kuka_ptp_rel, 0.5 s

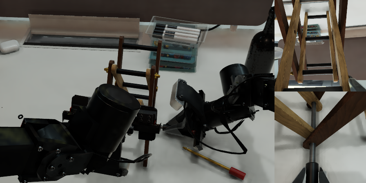R joints 7 138 103 -35 -53 -66, 483 -87 24, 7 82 -57, 99 -10 -2, 16. L joints -50 99 66 -1 -38 158, 396 16 174, 88 -9 -47, 10 99 0, 80. Camera -28 -56 625, 72 7 -69, 10 -100 0

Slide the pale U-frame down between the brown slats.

R: PTP_REL {A1 0.83, A2 0.30, A3 0.82, A4 -0.06, A5 0.02, A6 0.59}
R: GRIP(0.0)
L: GRIP(38.3)
